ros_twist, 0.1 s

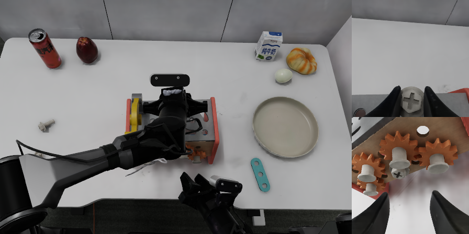R 159 -62 116, 77 42 -48, 6 -80 -60, 39. L 340 -15 227, 76 -6 -65, 1 -99 11, 20. Camera -2 -5 851, 41 -1 -91, 3 -100 3

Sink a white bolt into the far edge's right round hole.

right_twist: {linear: {x: 0.000, y: 0.000, z: 0.000}, angular: {x: 0.00, y: 0.00, z: 0.00}}
right_gripper: {position: 0.038}
left_twist: {linear: {x: -0.005, y: -0.008, z: -0.016}, angular: {x: 0.00, y: 0.00, z: 0.00}}
left_gripper: {position: 0.000}
